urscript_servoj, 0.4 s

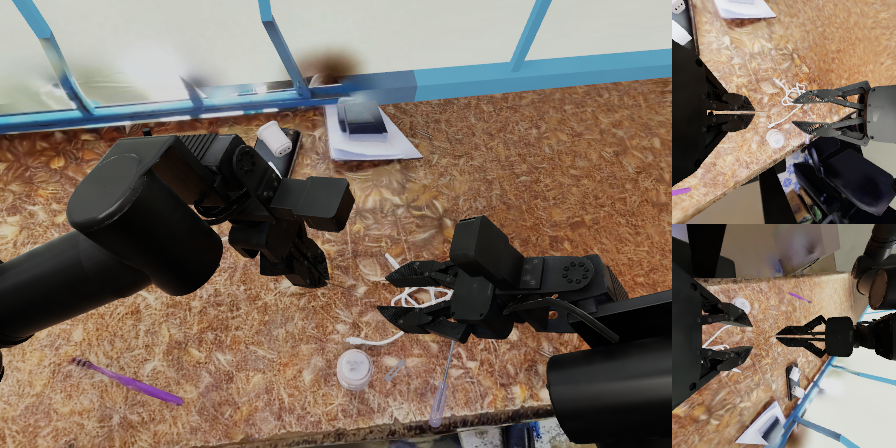R joints -25 -30 30 -131 9 62 75, 383 -3 134, 7 72 -69, 100 -9 1, 38. L joints -45 46 -47 -126 -10 59 -88, 392 104 120, -4 -42 -91, -100 9 0, 4. Camera 165 22 740, 45 11 -89, 23 -97 0
servoj([-0.4338, -0.5249, 0.5254, -2.2827, 0.1542, 1.0908, 1.3092]) # right
rq_move(161) # right
servoj([-0.7870, 0.8061, -0.8117, -2.2032, -0.1826, 1.0368, -1.5292]) # left
rq_move(245) # left

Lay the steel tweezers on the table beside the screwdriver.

servoj([-0.4489, -0.4927, 0.5661, -2.2652, 0.1680, 1.1046, 1.2821]) # right
rq_move(165) # right
servoj([-0.7892, 0.8065, -0.8121, -2.2031, -0.1782, 1.0368, -1.5276]) # left
rq_move(255) # left
